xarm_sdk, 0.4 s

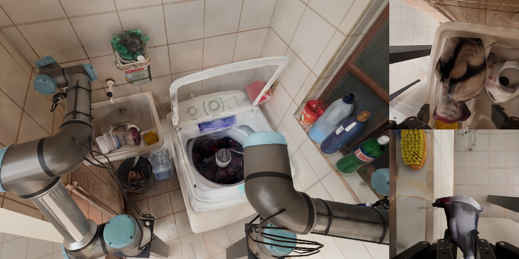R 113 -671 918, 2 -6 -100, -34 94 -6, 31. L 529 577 910, -14 -28 -95, 84 46 -27, 87. Camera -105 14 1737, 56 2 -83, 4 -100 0
right.set_servo_cartesian([113.5, -671.2, 918.3, -176.4, 0.0, -160.2])
right.set_gripper_position(299)
left.set_servo_cartesian([529.2, 577.2, 909.6, -164.4, 9.9, 121.6])
left.set_gripper_position(847)

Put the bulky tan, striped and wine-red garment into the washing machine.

right.set_servo_cartesian([104.8, -610.9, 964.5, -177.1, -0.1, -160.2])
right.set_gripper_position(0)
left.set_servo_cartesian([529.2, 577.3, 909.5, -164.4, 9.9, 121.6])
